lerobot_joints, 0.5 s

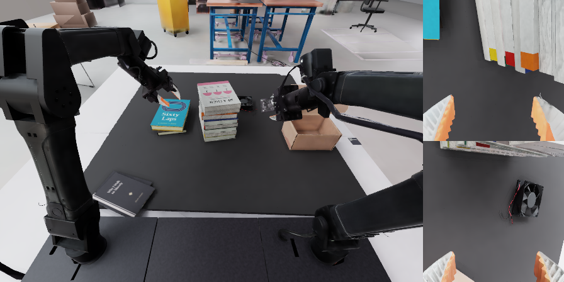R joints 9 77 54 -22 -13 -96, 375 -214 198, 67 28 -68, 68 14 72, 49. L joints -8 111 101 -58 30 -19, 428 129 197, 21 -54 -81, 0 -83 56, 48. Camera -132 -9 539, 72 0 -70, 0 -100 0
{"right_j1.pos": 9.0, "right_j2.pos": 77.4, "right_j3.pos": 54.2, "right_j4.pos": -22.0, "right_j5.pos": -13.2, "right_j6.pos": -95.7, "right_grip.pos": 54, "left_j1.pos": -7.7, "left_j2.pos": 111.5, "left_j3.pos": 101.2, "left_j4.pos": -58.4, "left_j5.pos": 30.4, "left_j6.pos": -18.9, "left_grip.pos": 53}

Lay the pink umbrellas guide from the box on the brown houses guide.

{"right_j1.pos": 8.5, "right_j2.pos": 76.5, "right_j3.pos": 52.8, "right_j4.pos": -21.9, "right_j5.pos": -14.9, "right_j6.pos": -96.6, "right_grip.pos": 54, "left_j1.pos": -7.7, "left_j2.pos": 111.5, "left_j3.pos": 101.2, "left_j4.pos": -58.4, "left_j5.pos": 30.4, "left_j6.pos": -18.9, "left_grip.pos": 52}
